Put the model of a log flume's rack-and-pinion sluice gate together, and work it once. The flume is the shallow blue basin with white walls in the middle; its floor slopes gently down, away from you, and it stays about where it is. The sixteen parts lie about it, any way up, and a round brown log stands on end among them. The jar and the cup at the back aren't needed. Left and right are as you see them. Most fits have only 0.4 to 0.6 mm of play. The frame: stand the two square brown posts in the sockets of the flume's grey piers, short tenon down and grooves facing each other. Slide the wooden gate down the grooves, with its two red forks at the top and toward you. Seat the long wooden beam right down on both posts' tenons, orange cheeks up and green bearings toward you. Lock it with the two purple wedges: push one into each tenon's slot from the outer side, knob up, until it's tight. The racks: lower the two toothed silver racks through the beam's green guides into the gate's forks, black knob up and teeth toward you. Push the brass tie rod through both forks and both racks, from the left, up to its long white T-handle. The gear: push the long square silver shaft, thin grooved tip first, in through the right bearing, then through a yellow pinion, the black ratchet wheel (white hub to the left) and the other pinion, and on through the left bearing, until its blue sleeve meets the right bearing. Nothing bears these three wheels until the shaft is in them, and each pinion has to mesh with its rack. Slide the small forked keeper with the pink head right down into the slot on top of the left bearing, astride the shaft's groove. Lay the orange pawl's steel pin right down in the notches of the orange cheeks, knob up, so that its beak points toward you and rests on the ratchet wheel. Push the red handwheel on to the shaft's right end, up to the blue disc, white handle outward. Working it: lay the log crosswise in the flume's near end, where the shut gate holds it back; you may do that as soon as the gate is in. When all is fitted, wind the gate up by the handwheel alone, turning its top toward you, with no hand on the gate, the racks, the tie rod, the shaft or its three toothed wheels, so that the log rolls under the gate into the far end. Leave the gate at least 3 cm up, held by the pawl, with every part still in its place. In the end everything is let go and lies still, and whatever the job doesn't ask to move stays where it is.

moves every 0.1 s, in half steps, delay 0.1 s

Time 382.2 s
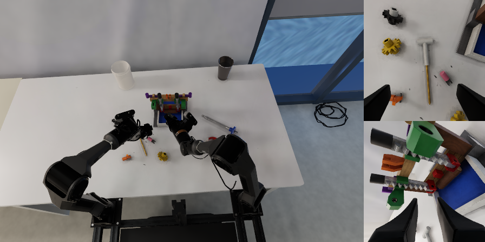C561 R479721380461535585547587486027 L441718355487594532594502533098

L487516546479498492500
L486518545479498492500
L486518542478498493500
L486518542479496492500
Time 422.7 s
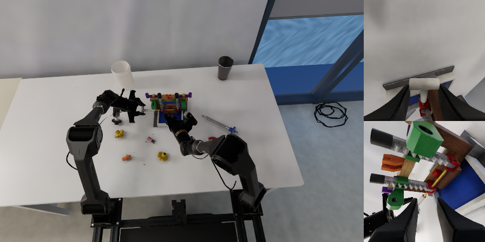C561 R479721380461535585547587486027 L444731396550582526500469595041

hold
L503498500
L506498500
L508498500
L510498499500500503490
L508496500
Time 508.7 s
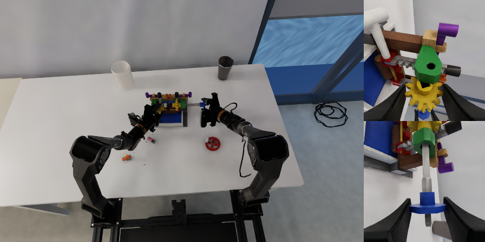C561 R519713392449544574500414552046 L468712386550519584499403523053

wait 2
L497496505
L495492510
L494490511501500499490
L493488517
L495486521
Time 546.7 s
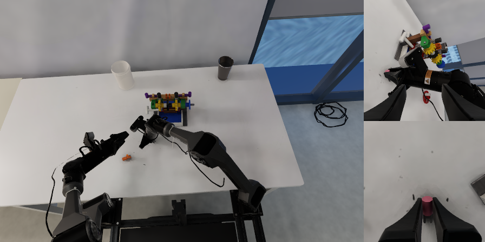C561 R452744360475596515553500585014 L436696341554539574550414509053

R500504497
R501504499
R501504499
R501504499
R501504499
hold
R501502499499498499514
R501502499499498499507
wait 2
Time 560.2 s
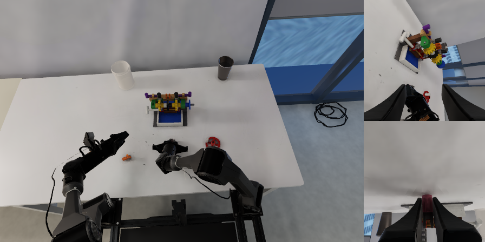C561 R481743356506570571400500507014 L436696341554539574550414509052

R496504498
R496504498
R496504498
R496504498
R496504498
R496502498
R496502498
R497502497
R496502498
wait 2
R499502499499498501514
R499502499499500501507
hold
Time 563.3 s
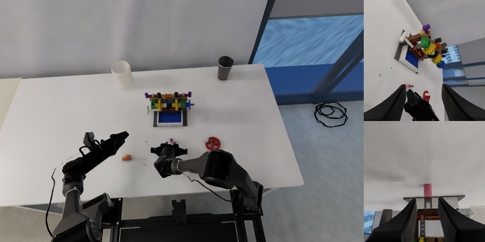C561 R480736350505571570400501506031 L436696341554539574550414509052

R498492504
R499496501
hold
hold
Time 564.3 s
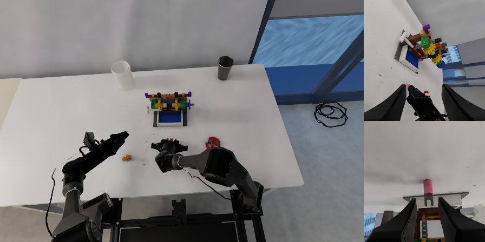C561 R481737354505572569400499509031 L436696341554539574550414509052

R496540528
R493528517
R494518508
R493512501
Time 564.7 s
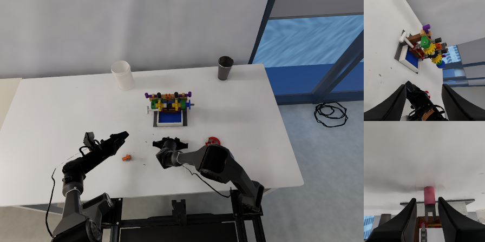C561 R481741358505572569400500508031 L436696341554539574550414509052

R494512500
R494512500
R494512500
R496510501500500500469
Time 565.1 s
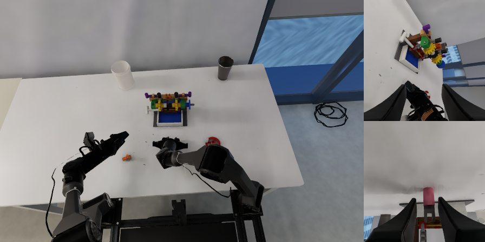C561 R481742359505572569400499507031 L436696341554539574550414509052

R497506500500500500469
R499502499500500500484
R500502500500500500487
R500502500500500500487
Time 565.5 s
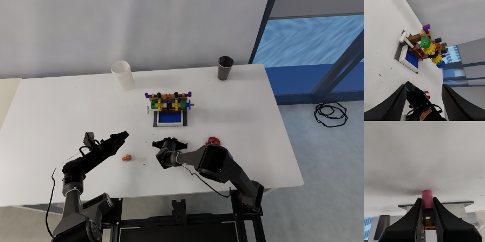C561 R480743359504572569400499507014 L436696341554539574550414509052

R501502499500500500487
R501478499
R503454497
R503438497
R503430500
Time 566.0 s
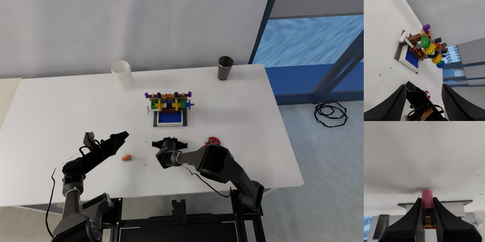C561 R480740358504573569400499506014 L436696341554539574550414509052

R506448500
R507468499
R508482500
R507486499
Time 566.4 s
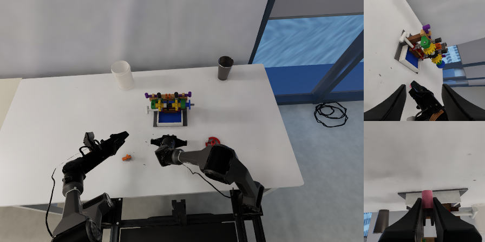C561 R480734358503573569400499506014 L436696341554539574550414509052

R506486500
R506486500
R506488500
R503492500
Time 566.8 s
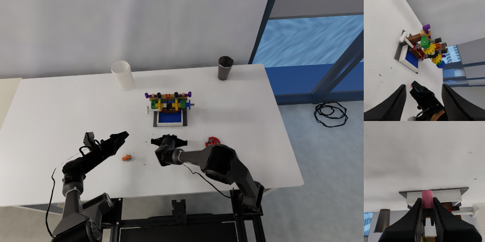C561 R480733358504572569400499507014 L436696341554539574550414509052

R501496501
hold
hold
hold
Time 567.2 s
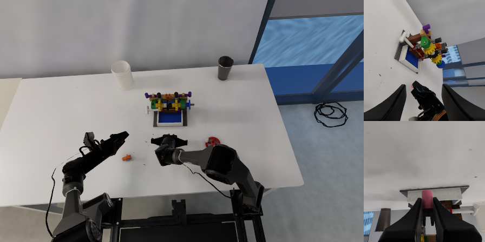C561 R481733358504572569400499507014 L436696341554539574550414509052

R500484503502498506490 L486526499490498509500
R500468503506494510490 L475552499478496520500
R501496489504486523490 L444580497466492541500
R499532477501476534490 L418598498460486554500
R541542474489480536490 L391590503463484567492
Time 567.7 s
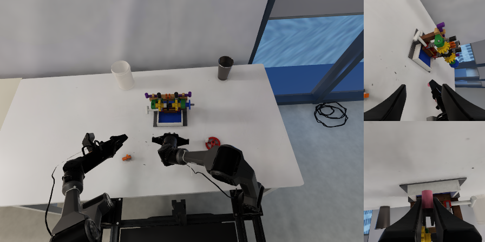C561 R482730358497570571400492504014 L431704340546554570560423519052

R582528478480484534490 L376578508469484573492
R616486501483498523490 L365546526484486578492
R628454520491506516490 L360522539494488580495
R627434529500510508490 L369486560509492580494
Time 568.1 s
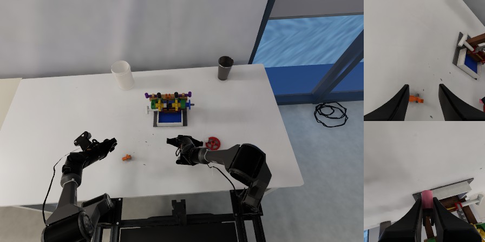C561 R496731357482574565403475501014 L413716341516577562582455535042

R627428529504512504490 L381460577521498581500
R628428520508514503490 L411434595534508574493
R628428515510514502490 L435412611543518569495
R626424506514512504490 L477398619550530560495
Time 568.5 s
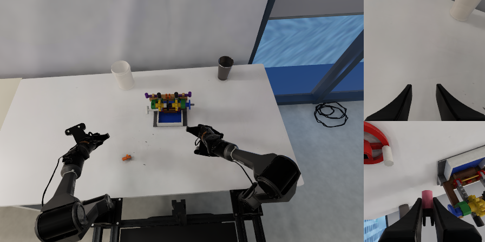C561 R519717363486570570405471509014 L395712351484572568594490532034

R622418499517510504490 L508390621552538553500
R578408500526498514490 L544394610550546544500
R533438501522492513490 L546422576537538526500
R501430507529484520490 L571426574537546521500
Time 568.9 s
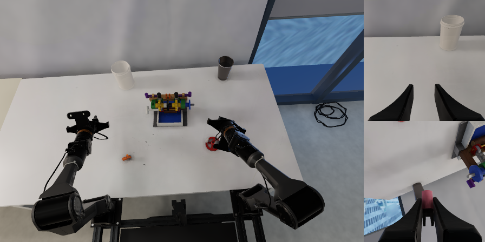C561 R539700365488559580407466512014 L397697369483545588598515511031

R438444515524472530490 L599430567536554516500
R384450523522458540490 L632426567537566515500
R340472519511452546490 L657436548533576510500
R322488511503448546490 L668448530528580507500
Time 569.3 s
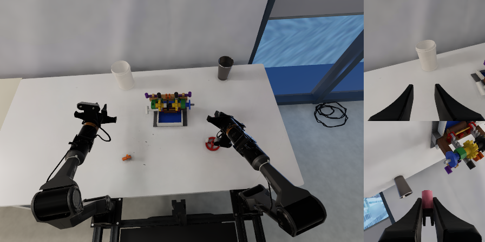C561 R530693367470548583412453495014 L410689378504531595597523489031

R318502493492448545490 L673470502518582502500
R317510481488448543490 L674482485511584501500
R326514473486452542490 L668500460501584499500
R335516468486454539490 L661510443494584500500
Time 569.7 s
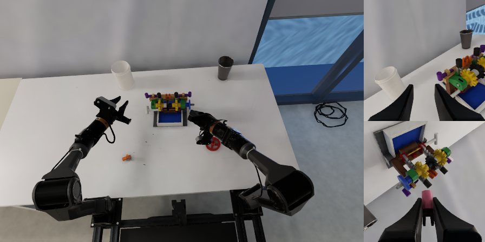C561 R502694367440540569428435475014 L435685379544523587582528451031

R378516483488470529490 L648524422486584499500
R415512501492484518490 L637534410482582500500
R454508506495494512490 L626542407477576501500
R474504504498496507490 L614548409474570504500
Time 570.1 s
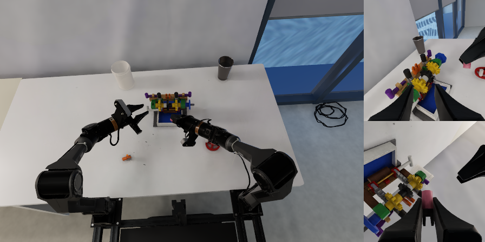C561 R484697366426535557441425470014 L461691366579530554548523416031

R485502498500496506490 L591538443481546503500
R486500496498496504490 L571528474490526501500
R486500496497496505490 L541512495496510498500
R488500495497496505490 L520502504
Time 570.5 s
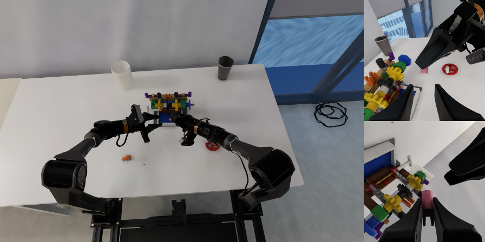C561 R483697366426534557442425469014 L473697359587535534530516406031

R490502495498496504490 L508498506
R492502494 L505496506
R495502497 L504498504
L504496504
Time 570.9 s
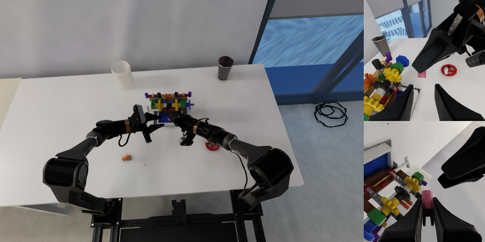C561 R482697366424533556444423469014 L473697359587535534530516406031

L503498503
L504498502
hold
hold
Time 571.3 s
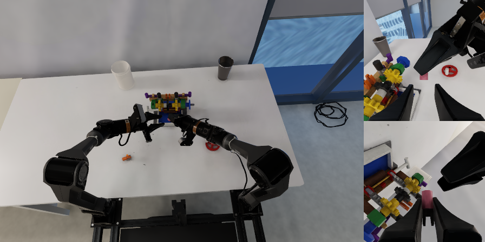C561 R482697366424533556444423469014 L474696360588534534530516406031

hold
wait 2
L510506505
L521510508
L518508508
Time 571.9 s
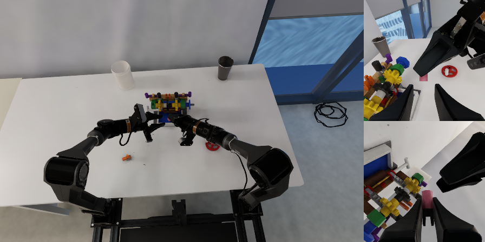C561 R482697366424533556444424469014 L475697360588534534530516406031

L518506508
L515504508
L518504508
L517506507
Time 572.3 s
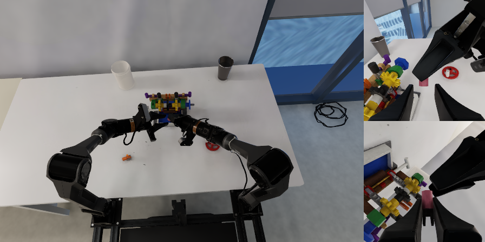C561 R482697366424533556444424469014 L478698361588534534530516406031

L511504506
L510504505
L512504505
L512504505
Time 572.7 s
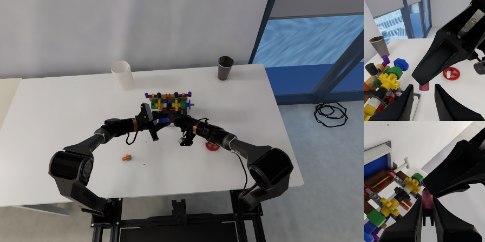C561 R482697366424533556444424469015 L480699362588534534530516406031

L508502503
L503500503
hold
hold
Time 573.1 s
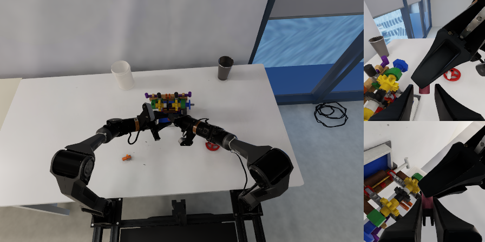C561 R482697366424533556444424469015 L481700363588534534530516406031

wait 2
L500500500501500499469
L500500500501500499469
L501500499500500500483
L500500500500500500486
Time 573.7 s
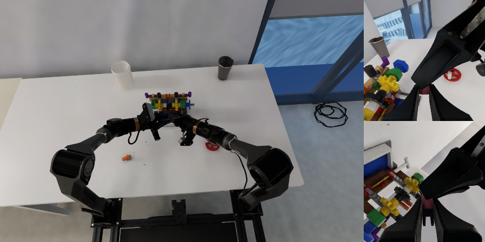C561 R482697366424533556443424469015 L482699363588534534530516406014

L500500500500500500486
L500500500500500500486
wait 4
R500500500500500500514
R500500500500500500507
hold
hold
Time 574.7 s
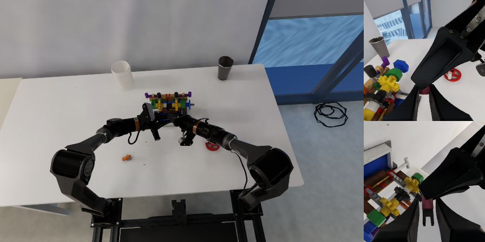C561 R482697366424533556444423469022 L482699363588534534530517406014

hold
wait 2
R518496490
R532490479
R543480470
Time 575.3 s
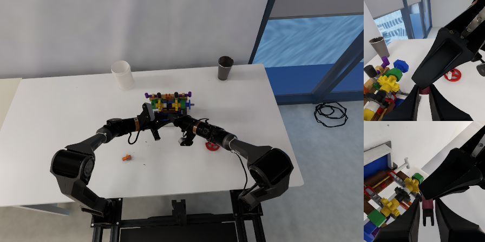C561 R482697365424534556444423469021 L482699363588534534530517406014

R546472467
R556466461493504507500
R564466454482506513500
R567484452464514526500 L500474503504500502490
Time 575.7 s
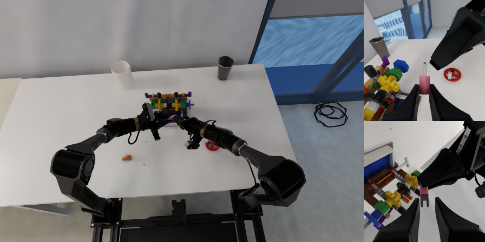C561 R490692359423533555445422471021 L482699363588534534530517406014

R562502450451516535500 L500448506508500506490
R554514449442520543500 L499446523529498517490
R548518452441520547500 L498454537549498528490
R538518455439518549500 L495470545561498539490
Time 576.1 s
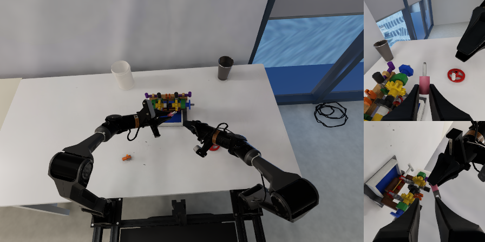C561 R499692352422532554460408498021 L482694365586536537530525408014

R531516459439518549500 L491480550567498545490
R520512469439518549506 L489480550568498549490
R514510477439518549506 L486480550568498549490
R503504492439518549506 L483480547565498552490
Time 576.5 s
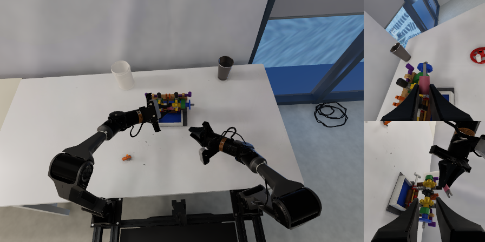C561 R504696346420530551487407533025 L481693373576541550518561423014

R497500503439518552500 L482478546563498553490
R489498521437520553500 L480478544560498556490
R485502535437520553500 L479476543557500559490
R476504551436522551500 L475476538553500560490
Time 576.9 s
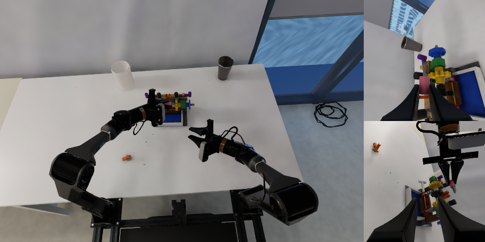C561 R502696346417525550515423562029 L478693381563544564494585448014

R466502565439522552500 L474478537550500562490
R459510577440524550500 L471482534547500565490
R455518585440526550500 L471482531544500568490
R457528581445526546500 L469484525540500572490
